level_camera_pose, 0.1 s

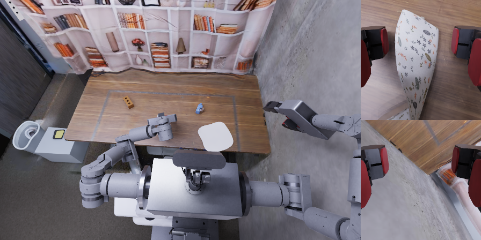R 492 793 499, 4 81 59, -76 -35 54, 106. L -130 1195 711, -10 84 53, 99 0 17, 106. Camera 1224, 0 86 51, 100 -1 0
R623698375504581559424465554106 L468799428490584553599500517106

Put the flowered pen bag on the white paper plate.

R622699375504581559424465554106 L467800427490584553598501518086
